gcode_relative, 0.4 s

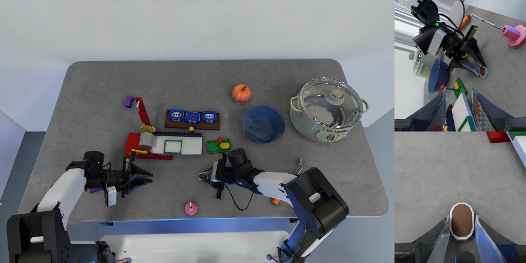R 278 -37 13, 18 74 -65, 97 -22 1, 25. L 237 154 146, 7 -96 -28, -40 23 -89, 25. Camera -2 3 914, 47 -1 -88, -3 -100 0

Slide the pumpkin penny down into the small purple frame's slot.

T1 G91 G1 X-0.7 Y6.9 Z27.4 A0.7 B1.3 C2.7 S0.0
T2 G91 G1 X0.0 Y0.0 Z0.0 A0.0 B0.0 C0.0 S24.9
